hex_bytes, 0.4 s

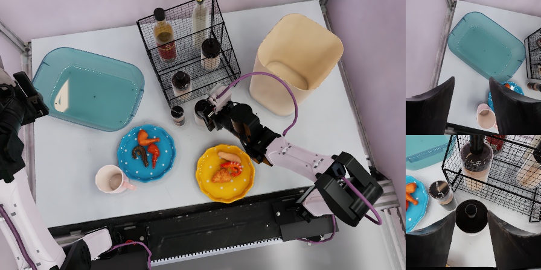R 5 912 334, -68 32 65, 69 0 72, 50. L -405 661 261, -28 58 76, 94 0 34, 54. Camera 1046, -1 97 26, 100 1 0

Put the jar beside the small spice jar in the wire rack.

8007F68098008008006958008008008008008005D4
